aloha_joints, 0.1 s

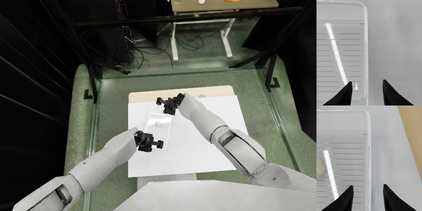R joints -24 -4 40 36 24 -9 42, 550 11 65, 10 46 -88, 97 -23 -1, 39. L joints 6 33 -55 -79 -31 13 50, 314 108 73, -8 -30 -95, -97 24 1, 39. Torso joints -65. Base. Camera 159 56 1043, 40 0 -92, -3 -100 -1
[0.100, 0.578, -0.955, -1.379, -0.547, 0.223, 0.865, 0.44, -0.421, -0.078, 0.699, 0.630, 0.416, -0.158, 0.733, 0.44, -0.065, 0.000, 0.000, 0.000]

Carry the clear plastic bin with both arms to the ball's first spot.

[0.101, 0.571, -0.957, -1.364, -0.549, 0.216, 0.859, 0.40, -0.431, -0.068, 0.699, 0.598, 0.416, -0.144, 0.726, 0.41, -0.065, 0.000, 0.000, 0.000]
